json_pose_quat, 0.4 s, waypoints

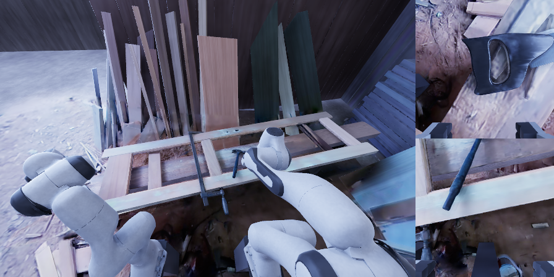R 334 -308 315, 2 1 -100, -1 -100 -1, 77. L 393 795 136, -4 -6 -100, 73 68 -7, 52. Camera -126 -14 1059, 68 -2 -74, -4 -100 -1
{"right": {"position": [0.334, -0.308, 0.315], "rotation": [0.004, -1.000, 0.004, -0.011], "gripper": 0.077}, "left": {"position": [0.393, 0.795, 0.136], "rotation": [0.008, -0.396, -0.918, 0.034], "gripper": 0.052}}

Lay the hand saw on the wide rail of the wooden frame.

{"right": {"gripper": 0.078}, "left": {"position": [0.352, 0.816, 0.134], "rotation": [0.010, -0.346, -0.938, 0.031], "gripper": 0.054}}
